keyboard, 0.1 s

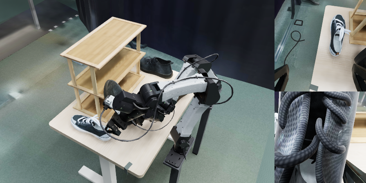R -39 953 889, -82 36 44, 47 -1 88, 67. L -103 795 691, -65 72 25, 36 -1 93, 98. Camera 1048, 0 67 74, 100 0 0

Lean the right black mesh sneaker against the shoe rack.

R> x34
